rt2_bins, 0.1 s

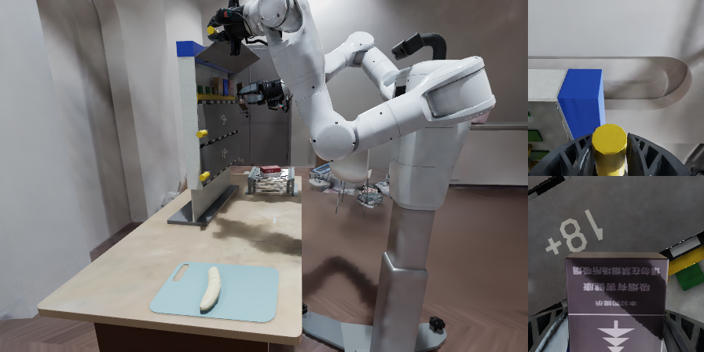R 589 -167 466, 98 0 -22, 11 88 45, 55. L 610 90 636, 87 -50 -1, 1 0 100, 20. Camera 317 903 447, 17 -95 -27, -98 -17 0

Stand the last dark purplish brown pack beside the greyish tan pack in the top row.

0 133 131 135 115 122 132 118 128 128 128 128 128 128 210
